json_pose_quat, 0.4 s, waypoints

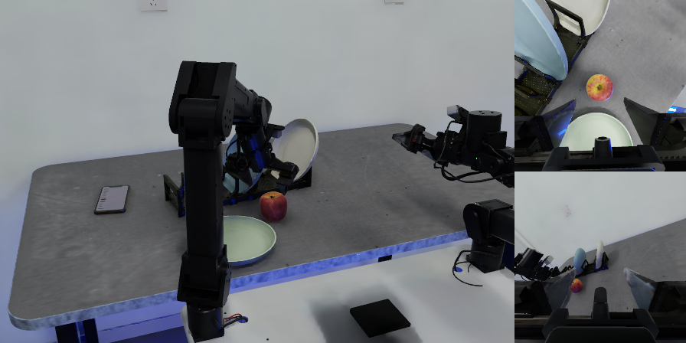R 227 -240 207, 93 35 -13, 26 -86 -44, 90. L 320 73 100, 27 -32 -91, -76 -65 0, 90. Camera -668 433 598, 87 -30 -40, -32 -95 0
{"right": {"position": [0.227, -0.240, 0.207], "rotation": [0.264, -0.749, 0.040, -0.606], "gripper": 0.090}, "left": {"position": [0.320, 0.073, 0.100], "rotation": [0.091, 0.887, -0.409, 0.197], "gripper": 0.090}}

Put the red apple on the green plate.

{"left": {"position": [0.342, 0.050, 0.035]}}
